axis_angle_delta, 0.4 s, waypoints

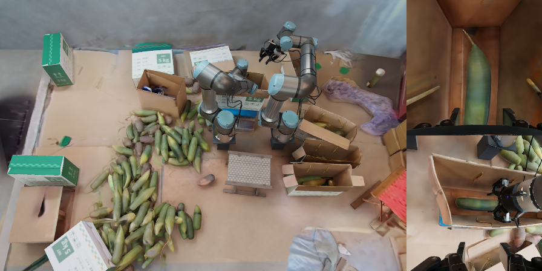R 434 -64 470, -11 40 -91, 7 92 39, 50. L 345 97 234, -1 0 -100, 100 -4 -1, 61. Camera -949 364 2039, 45 0 -89, 0 -100 0

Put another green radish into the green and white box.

right position: 0.0 0.0 0.0; gripper: 5.0
left position: 0.2 0.1 19.8; rotation: -1.00 0.00 0.00 9.5; gripper: 6.1
